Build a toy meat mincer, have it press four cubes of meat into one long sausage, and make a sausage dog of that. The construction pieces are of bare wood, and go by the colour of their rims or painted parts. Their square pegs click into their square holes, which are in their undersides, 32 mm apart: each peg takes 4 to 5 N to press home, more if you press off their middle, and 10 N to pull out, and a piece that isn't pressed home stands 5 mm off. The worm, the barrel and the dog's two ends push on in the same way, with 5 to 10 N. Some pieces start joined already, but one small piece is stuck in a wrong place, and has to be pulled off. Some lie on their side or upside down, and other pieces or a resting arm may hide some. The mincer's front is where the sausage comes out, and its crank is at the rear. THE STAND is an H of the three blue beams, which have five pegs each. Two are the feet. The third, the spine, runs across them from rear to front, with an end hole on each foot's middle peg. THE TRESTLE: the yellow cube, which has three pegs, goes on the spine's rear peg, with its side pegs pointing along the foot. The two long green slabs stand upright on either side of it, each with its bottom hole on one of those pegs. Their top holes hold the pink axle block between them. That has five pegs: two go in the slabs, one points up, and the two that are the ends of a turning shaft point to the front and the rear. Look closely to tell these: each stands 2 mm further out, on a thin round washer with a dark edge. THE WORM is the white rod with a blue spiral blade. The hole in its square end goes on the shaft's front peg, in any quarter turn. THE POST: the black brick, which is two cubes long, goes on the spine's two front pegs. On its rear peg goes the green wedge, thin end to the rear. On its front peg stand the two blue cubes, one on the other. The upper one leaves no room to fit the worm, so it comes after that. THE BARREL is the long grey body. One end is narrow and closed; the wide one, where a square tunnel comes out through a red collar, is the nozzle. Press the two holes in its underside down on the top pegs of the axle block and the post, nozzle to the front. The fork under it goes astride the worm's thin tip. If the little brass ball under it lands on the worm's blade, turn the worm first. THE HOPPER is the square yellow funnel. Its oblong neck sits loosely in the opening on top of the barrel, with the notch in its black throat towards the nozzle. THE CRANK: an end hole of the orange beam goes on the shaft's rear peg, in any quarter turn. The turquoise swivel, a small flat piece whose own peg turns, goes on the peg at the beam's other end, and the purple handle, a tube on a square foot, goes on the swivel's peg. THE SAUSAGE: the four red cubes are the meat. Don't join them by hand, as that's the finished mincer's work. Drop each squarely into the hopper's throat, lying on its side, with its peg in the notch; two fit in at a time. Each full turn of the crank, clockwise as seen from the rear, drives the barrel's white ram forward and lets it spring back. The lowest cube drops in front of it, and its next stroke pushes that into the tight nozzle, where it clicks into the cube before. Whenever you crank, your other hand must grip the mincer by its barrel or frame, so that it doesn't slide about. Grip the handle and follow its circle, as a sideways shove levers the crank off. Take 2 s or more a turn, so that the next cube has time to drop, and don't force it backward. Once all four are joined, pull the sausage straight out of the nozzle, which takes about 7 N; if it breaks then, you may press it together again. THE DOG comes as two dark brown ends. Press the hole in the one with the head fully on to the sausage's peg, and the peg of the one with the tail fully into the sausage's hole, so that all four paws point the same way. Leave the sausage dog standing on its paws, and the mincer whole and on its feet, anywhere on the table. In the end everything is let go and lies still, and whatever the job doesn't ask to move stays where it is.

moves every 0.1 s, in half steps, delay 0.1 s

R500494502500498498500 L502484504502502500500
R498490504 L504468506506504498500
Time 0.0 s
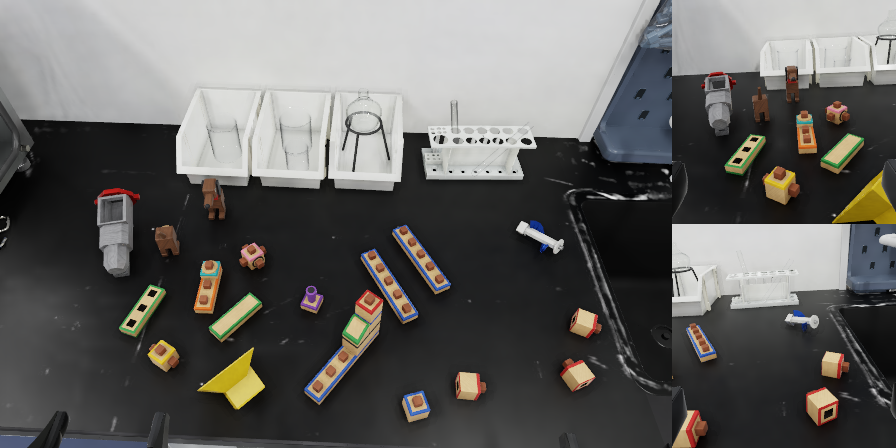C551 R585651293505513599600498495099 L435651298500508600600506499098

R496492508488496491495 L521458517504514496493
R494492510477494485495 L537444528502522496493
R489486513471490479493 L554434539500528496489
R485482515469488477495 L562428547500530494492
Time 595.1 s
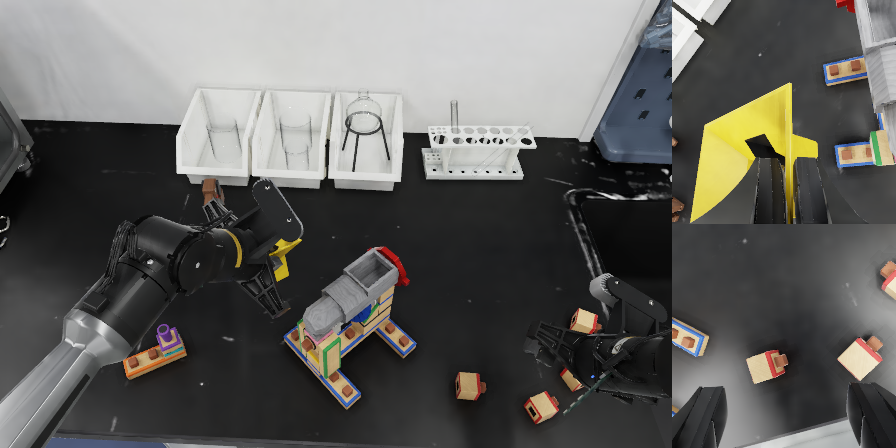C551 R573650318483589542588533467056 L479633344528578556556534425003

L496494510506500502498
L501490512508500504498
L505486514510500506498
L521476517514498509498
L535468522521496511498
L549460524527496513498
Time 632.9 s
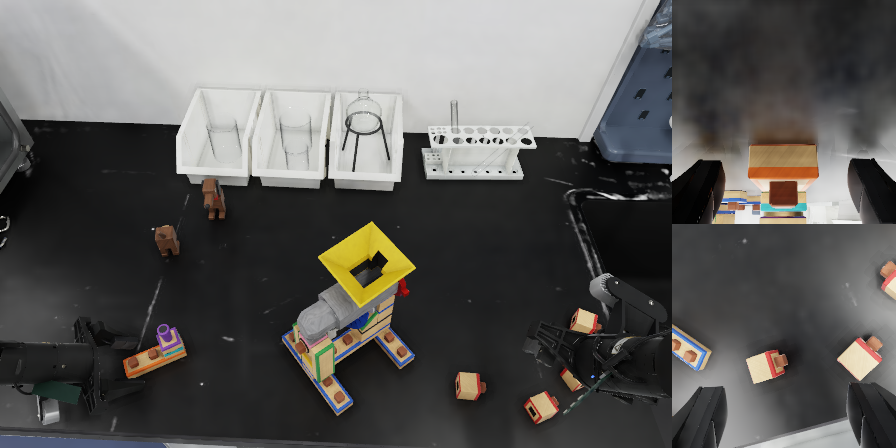C551 R573650318483589542588533467056 L421689333563571533454499589060

hold
hold
L502500498500500500460
L502500498500500500460
L500500498500500500460
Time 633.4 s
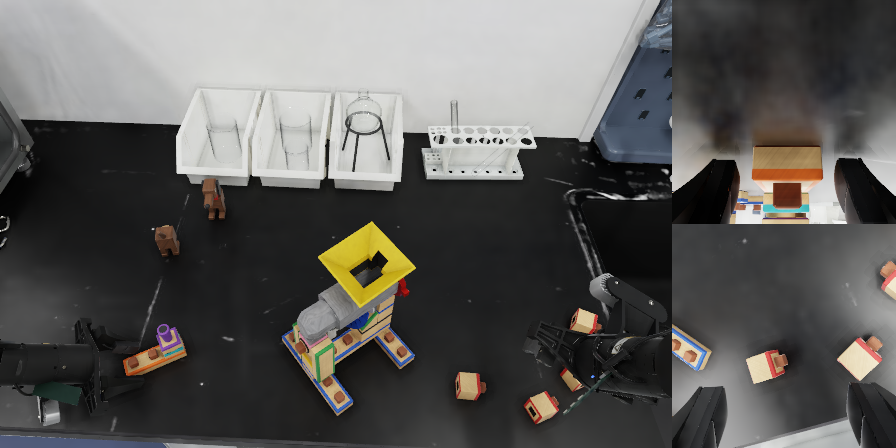C551 R573650318483589542588533467056 L421689332563571532455500589031

L500498500500500500470
L500498500500500500470
L498498500500500500470
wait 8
R496488506504496498500
R493476514506494498500
R482444537514484493490
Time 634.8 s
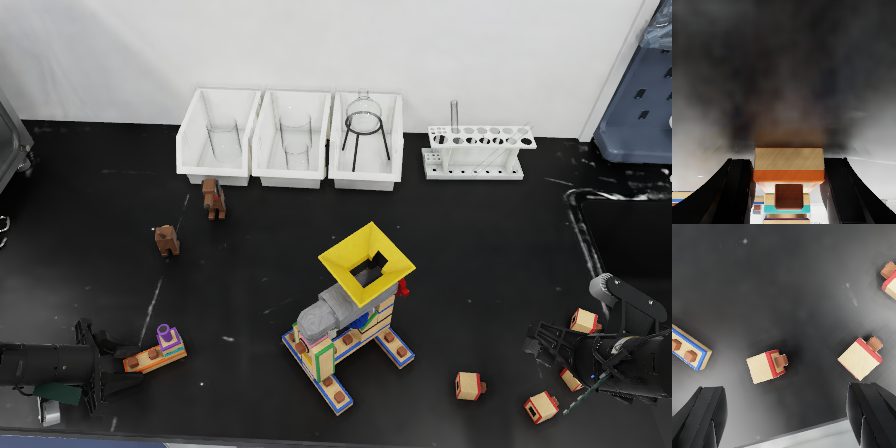C551 R573649318482589543589533468056 L421689332563571532455500589031

R471422557522476491490
R455406572525468487484
R446400579527466485488
R434404579525462483482
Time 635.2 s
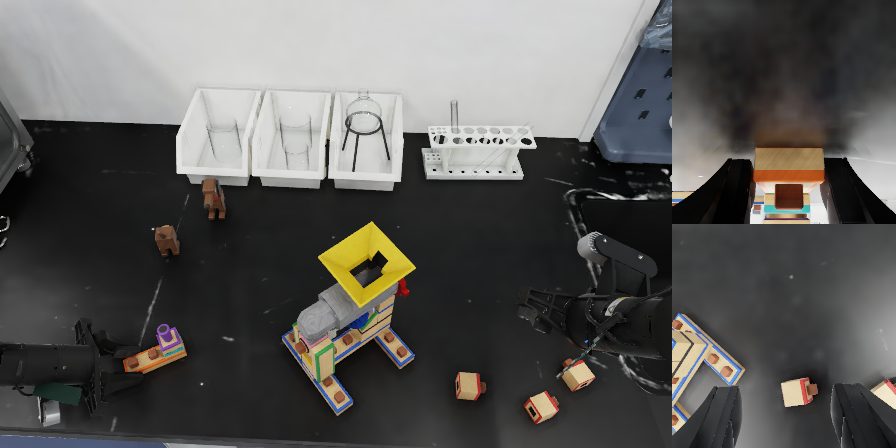C551 R566635330480584551594531486036 L421689332563571532454500589031

R426412578525462481486
R437434559521468483481
R454452540517476487487
R469464525514484491494
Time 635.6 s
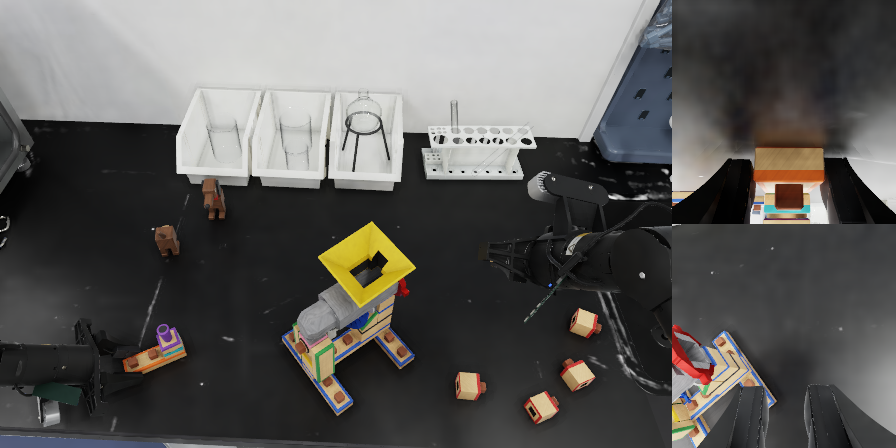C551 R555626341476580555597524507011 L421689332563571532454500589031

R477466517512488493500
R481468513510490496500
R484468511510492496500
R488470507510494498500
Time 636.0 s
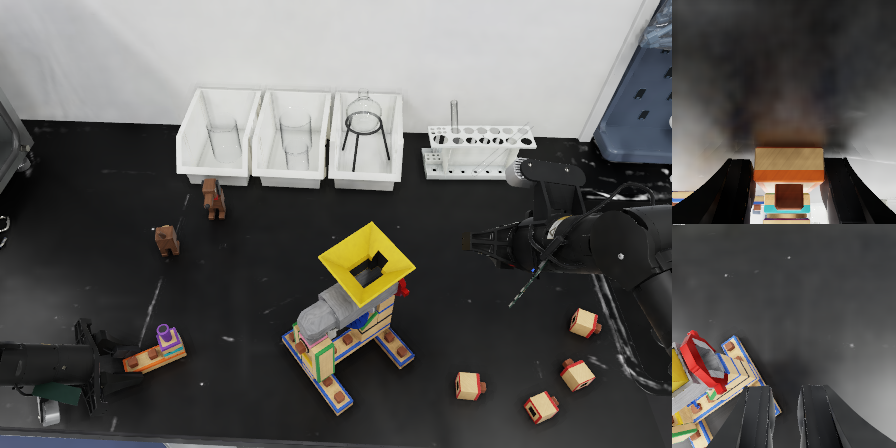C551 R551624344475580555597521513010 L421689332563571532454500589031

R490472506510494498500
R490470506510494498500
R488470507512494497500
R488470505510496498500
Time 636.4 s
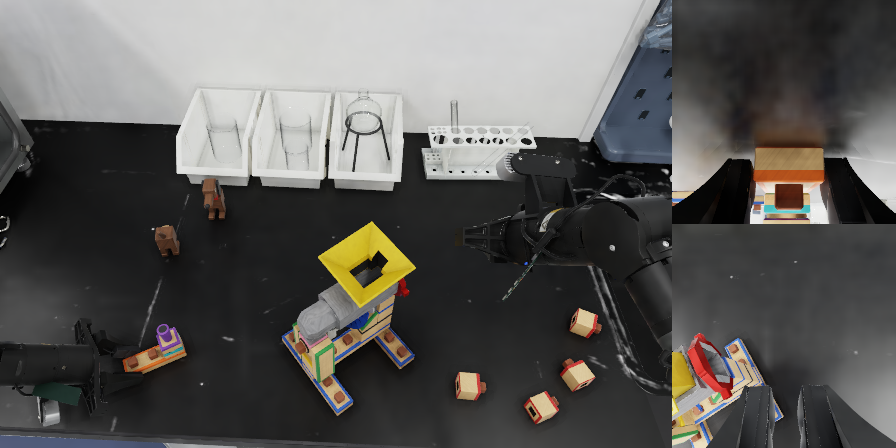C551 R550623346475580555597520516010 L421689332563571532454500589031

R494472502510496498500
R498474502510498500500
R500474500510500500500
R500474498508500502500
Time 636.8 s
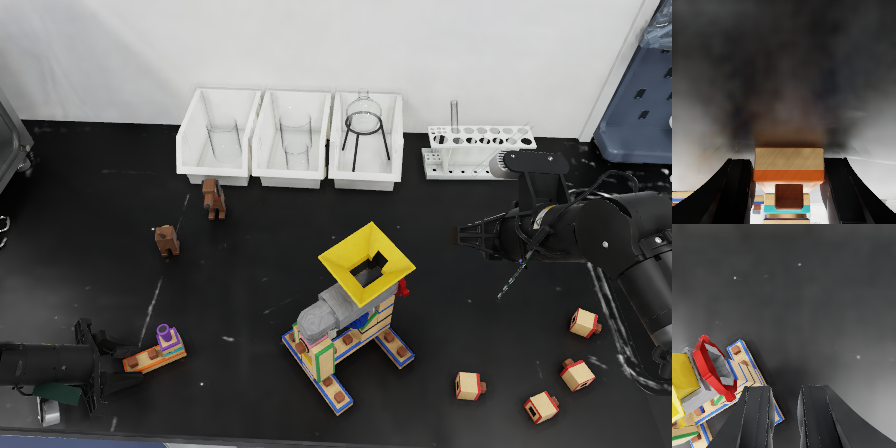C551 R549623346475580555597518518010 L421689332563571532454500589031

R502474498508500502500
R502476500508500502500
R502474500508500502500
R502474498508500502500
R502474498508500502500
R502474498508500502500
R502474498508500502500
R502474498510500502500
R502476498508500502500
R502480498508500502500
R502482500506500502500
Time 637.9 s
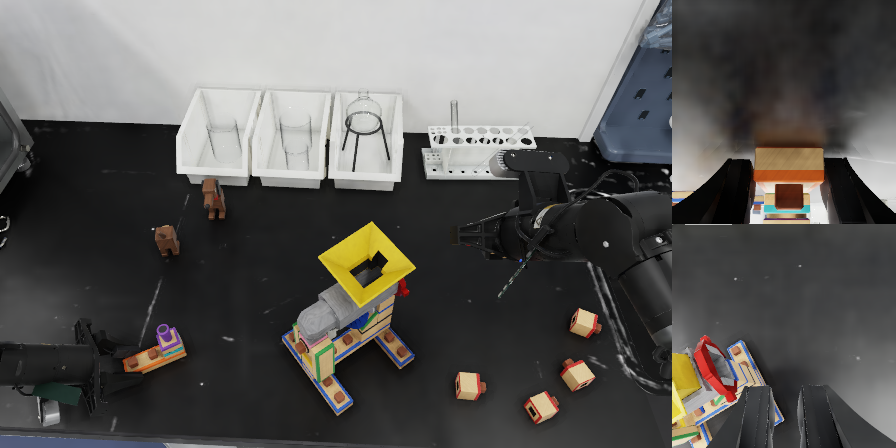C551 R548622346475579555597518518010 L421689332563571532454500589031

R502480500506500502500
R502482500506500502500
R502484500506500500500
R502484500506500500500
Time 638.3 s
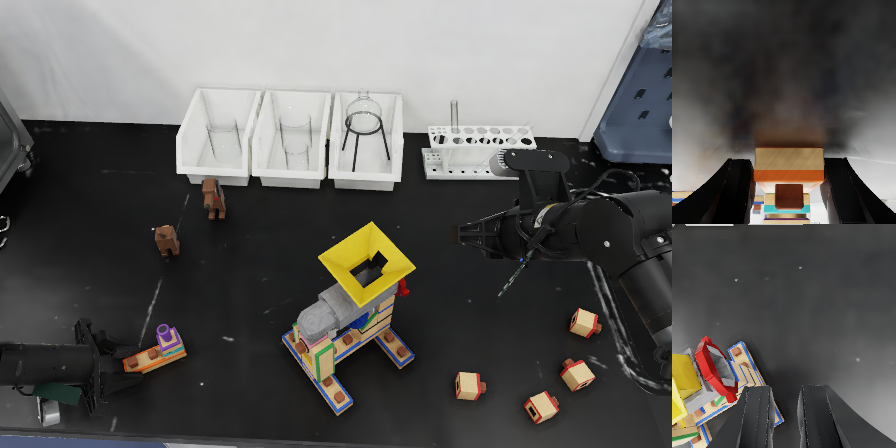C551 R548622346475579556597518519010 L421689332563571532454500589031

R502484500506502502500
R502484498506500502500
R502484498
R502484500
R502486500
R502484500
R502484500
R502484500
R502484500
R502484500
R502484500
R502484500506502502500
R502486500
R502488500
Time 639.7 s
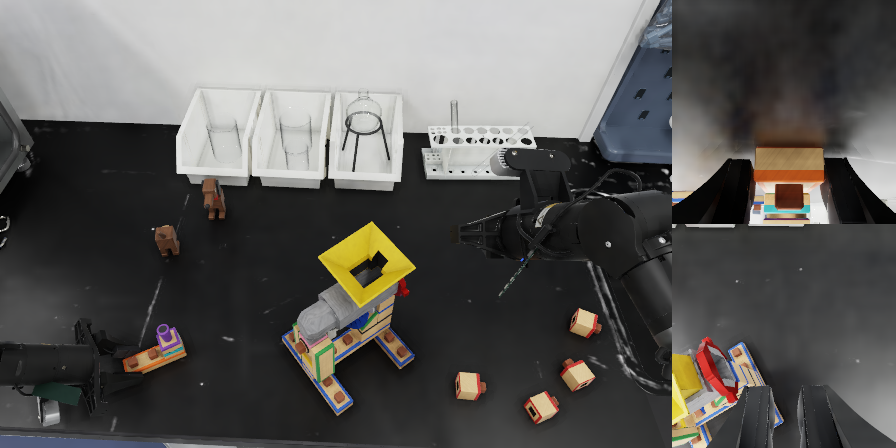C551 R548621346474578557597518519010 L421689332563571532454500589031

R500492500
R500494500
R500494500
R500494500
R502494500
R500496500
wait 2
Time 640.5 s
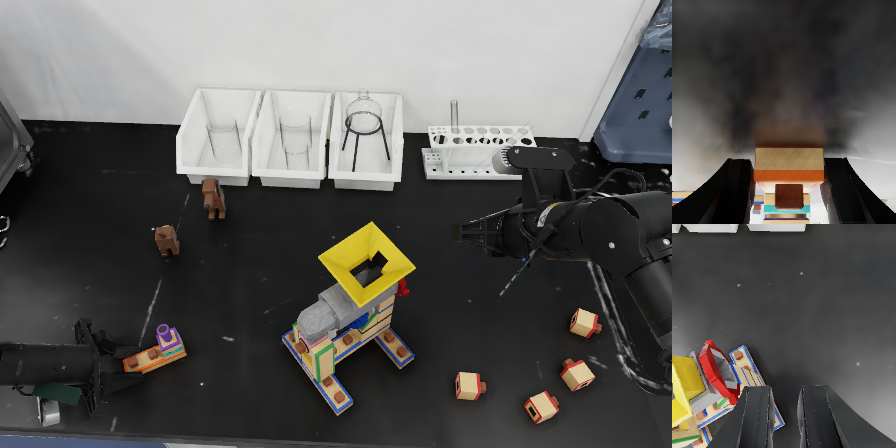C551 R548620346474578557596518519010 L421689332563571532454500589031

hold
R494494504502498498500
R486492509502494498500
R461482520506484494490
R439480531509476488490
R445490525505480488500
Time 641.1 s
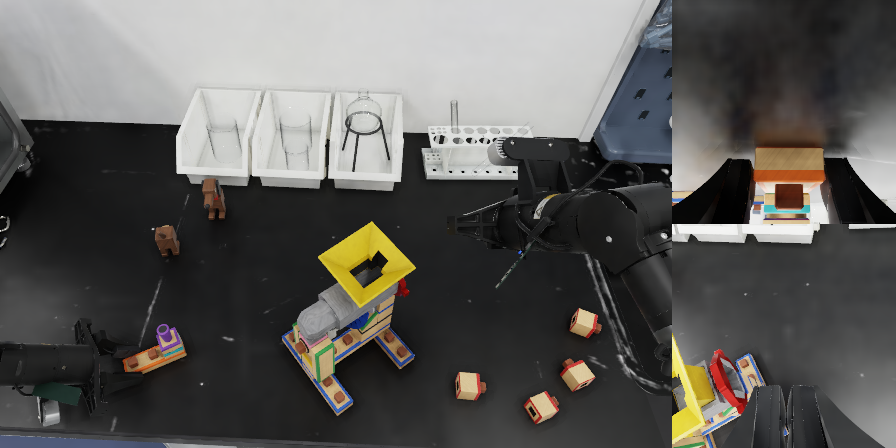C551 R544616349472575559595516525000 L421689332563571532454500589031

R441496521505478486500
R433498521505474484500
R433498519507474484500
R436510511505476484500
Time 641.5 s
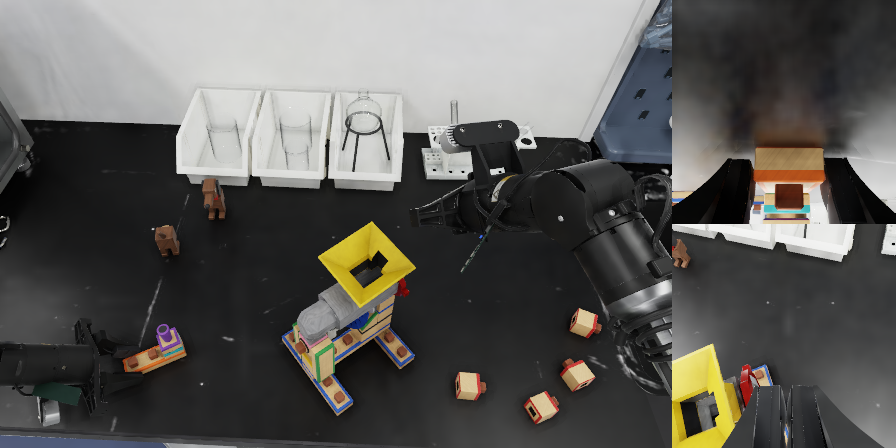C551 R532616353469575558592508538000 L421689332563571532454500589031

R446516505503478486500
R454516502501482486500
R462514500501484488500
R476508499502490492500
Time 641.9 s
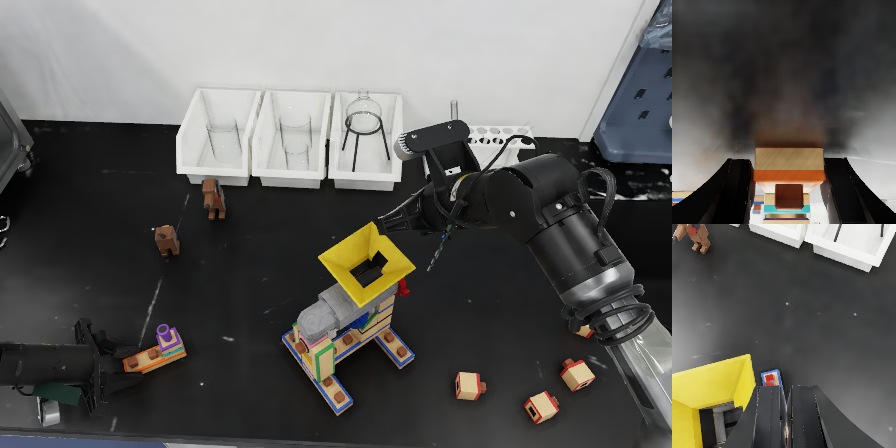C551 R524619354468577556588502548000 L421689332563571532454500589031

R486508497502492494500
R490508496502494494500
R490510496502494494500
R490514498502494494500
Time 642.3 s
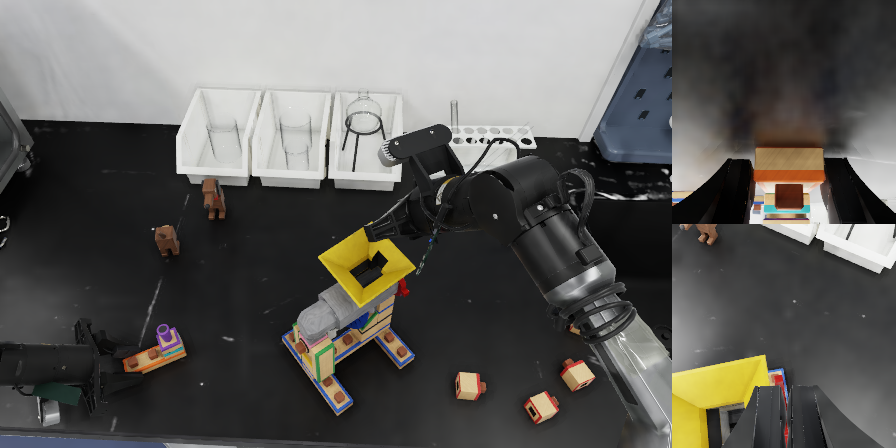C551 R521620354467577554586500551000 L421689332563571532454500589031

R490516500502494494500
R494512500502496496500
R496510500
R498510500
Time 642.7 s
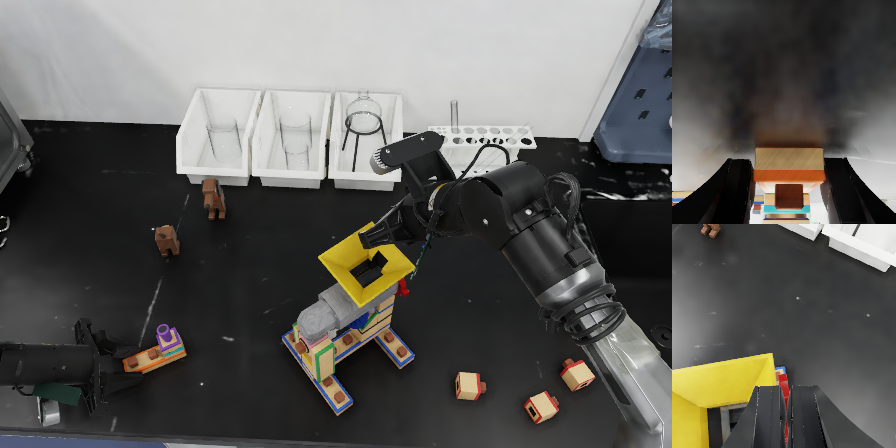C551 R520623354468578554585499552000 L421689332563571532454500589031

R500504498
hold
R502494498
R500494498
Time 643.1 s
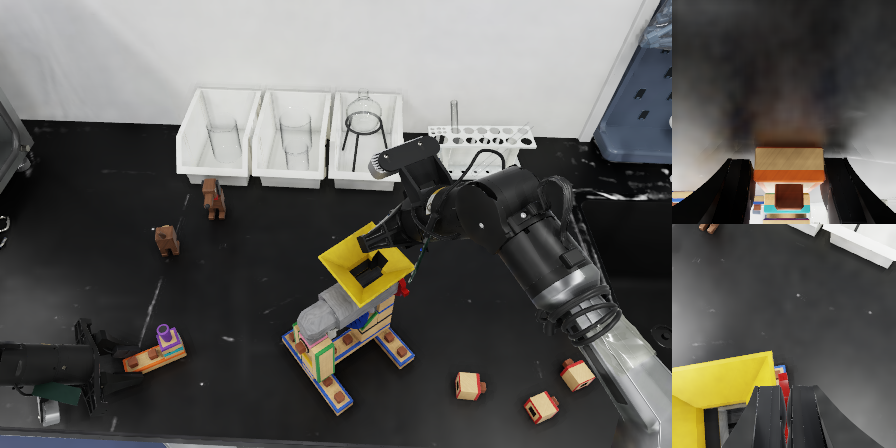C551 R520625354468578553585499552000 L421689332563571532454500589031

R500494498
R502494496
R502492496
R502492496
R502492496
R502492498
R502492498
R502490496
R502490496
R500496498
R500504498502498498500
R502508496
R502508496
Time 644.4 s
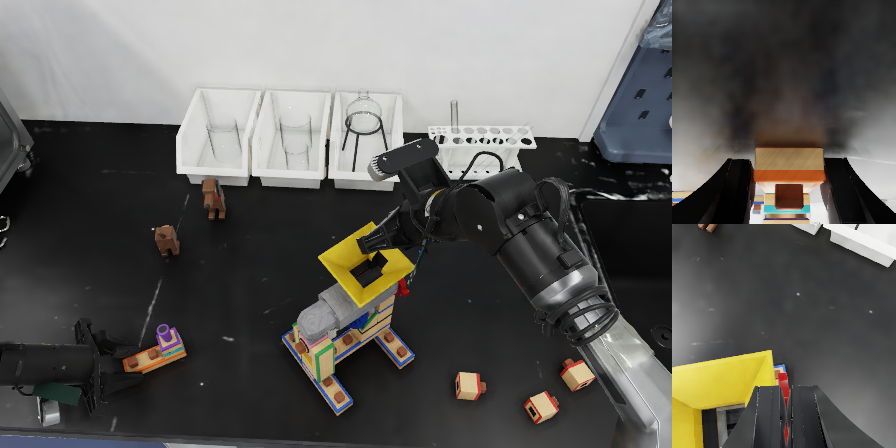C551 R520627354468579553585499552000 L421689332563571532454500589031

R504508496
R504498496504496498500
R504496496
R504496496
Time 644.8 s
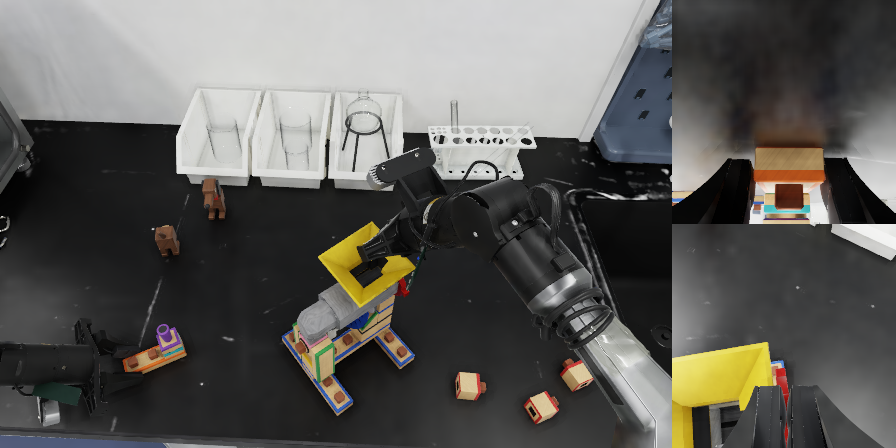C551 R520630354469579552585498553000 L421689332563571532454500589031

R504494496
R504494496
R504494494
R504492494
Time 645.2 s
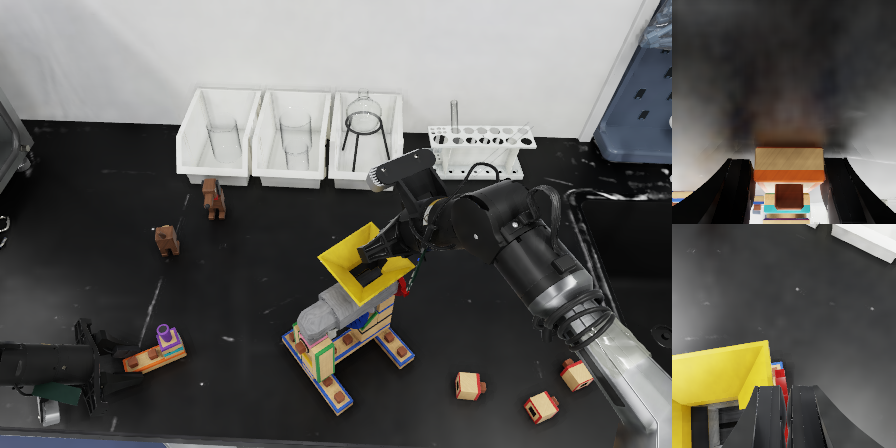C551 R520630354468579553584498554000 L421689332563571532454500589031

R504492494
R504492494
R504492494
R504492494
R504492496
R502494498
